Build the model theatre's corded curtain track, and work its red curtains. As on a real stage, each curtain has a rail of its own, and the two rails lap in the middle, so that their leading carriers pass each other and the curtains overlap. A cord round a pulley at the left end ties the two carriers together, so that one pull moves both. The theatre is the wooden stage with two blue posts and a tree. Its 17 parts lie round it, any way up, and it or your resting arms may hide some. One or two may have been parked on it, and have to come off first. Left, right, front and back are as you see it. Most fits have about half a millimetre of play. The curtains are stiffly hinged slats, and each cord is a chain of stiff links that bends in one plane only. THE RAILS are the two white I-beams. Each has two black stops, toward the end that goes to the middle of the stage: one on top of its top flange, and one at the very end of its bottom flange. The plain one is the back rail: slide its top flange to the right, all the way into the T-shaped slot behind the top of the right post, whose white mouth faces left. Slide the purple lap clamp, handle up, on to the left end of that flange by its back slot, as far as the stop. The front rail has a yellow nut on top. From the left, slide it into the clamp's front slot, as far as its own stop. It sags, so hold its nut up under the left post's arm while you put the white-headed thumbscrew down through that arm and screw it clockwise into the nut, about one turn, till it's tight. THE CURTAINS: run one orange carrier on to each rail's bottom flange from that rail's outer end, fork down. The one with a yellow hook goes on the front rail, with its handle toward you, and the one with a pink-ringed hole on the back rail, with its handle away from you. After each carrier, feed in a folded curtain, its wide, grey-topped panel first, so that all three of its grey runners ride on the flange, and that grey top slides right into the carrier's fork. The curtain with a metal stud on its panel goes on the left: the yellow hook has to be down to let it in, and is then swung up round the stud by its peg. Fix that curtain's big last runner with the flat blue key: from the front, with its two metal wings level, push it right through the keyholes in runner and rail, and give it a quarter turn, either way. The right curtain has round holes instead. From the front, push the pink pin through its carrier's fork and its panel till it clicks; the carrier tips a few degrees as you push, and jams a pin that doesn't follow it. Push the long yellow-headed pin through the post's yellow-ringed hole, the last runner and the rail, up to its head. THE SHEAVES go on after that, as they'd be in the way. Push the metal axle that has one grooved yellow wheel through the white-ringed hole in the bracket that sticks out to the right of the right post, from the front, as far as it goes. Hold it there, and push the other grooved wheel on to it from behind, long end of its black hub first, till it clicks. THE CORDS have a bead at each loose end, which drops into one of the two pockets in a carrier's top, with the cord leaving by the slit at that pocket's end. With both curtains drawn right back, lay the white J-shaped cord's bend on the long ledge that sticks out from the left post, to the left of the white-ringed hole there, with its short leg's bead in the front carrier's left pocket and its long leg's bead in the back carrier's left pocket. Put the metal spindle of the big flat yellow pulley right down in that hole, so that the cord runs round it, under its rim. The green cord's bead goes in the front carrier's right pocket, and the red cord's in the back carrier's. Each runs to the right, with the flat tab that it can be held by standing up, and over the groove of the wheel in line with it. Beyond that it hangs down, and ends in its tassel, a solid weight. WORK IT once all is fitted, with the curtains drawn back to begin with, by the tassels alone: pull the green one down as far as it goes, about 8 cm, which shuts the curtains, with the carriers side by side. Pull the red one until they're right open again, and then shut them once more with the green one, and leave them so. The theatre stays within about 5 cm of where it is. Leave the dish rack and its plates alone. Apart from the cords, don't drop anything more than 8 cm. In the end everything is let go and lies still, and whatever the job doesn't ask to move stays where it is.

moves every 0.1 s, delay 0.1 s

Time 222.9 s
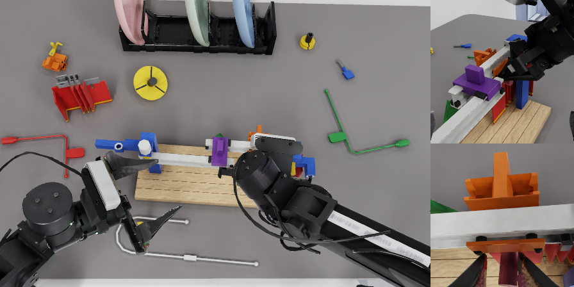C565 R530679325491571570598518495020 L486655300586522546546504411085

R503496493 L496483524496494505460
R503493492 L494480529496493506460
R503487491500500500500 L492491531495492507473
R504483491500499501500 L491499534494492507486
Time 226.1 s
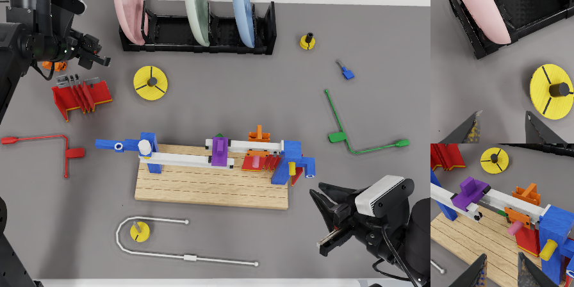C565 R548647300442547567580520556020 L444662378529575559589501454027

R499492485511492498500 L471523515492495503500
R499495490508494499500 L478520509493496502500
R498498494504496500500 L479519507494497502500
R498500497 L476521509494497502500
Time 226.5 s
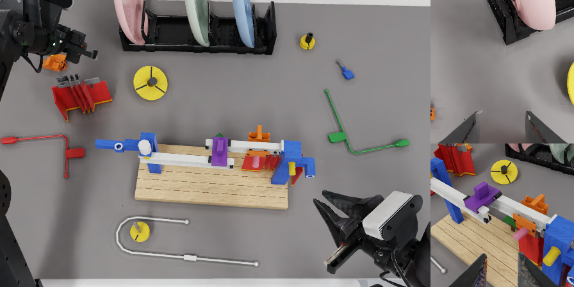C565 R548645296438541567577513563020 L435668384524580555591501459027

R499500498 L471525511492496502500
L477521506493496502500
L478521503493496502500
L477522505493497502500
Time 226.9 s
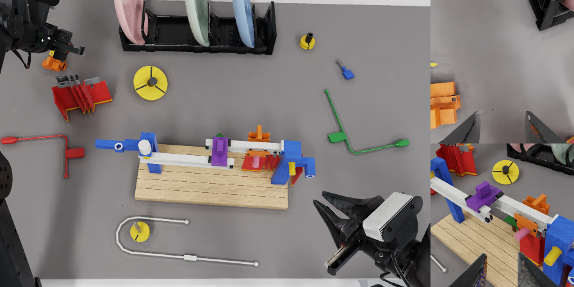C565 R548645295438541567576512563020 L425674388519584551593501465027

L472527505492496502500
L476524501493496501500
L482519500494497501500
L486516501495499500500
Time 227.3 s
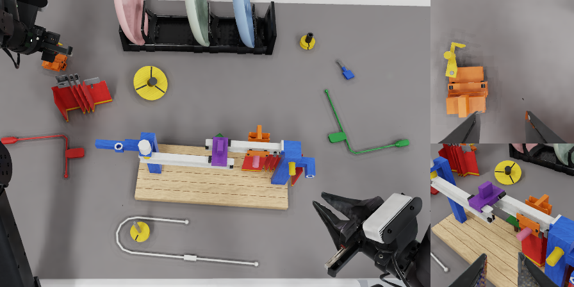C565 R548645295437540566576512564020 L416681390514587547595501470027

L486517499495499500500
L488517497495499500500
L490514498496499500500
L493512499496499500500
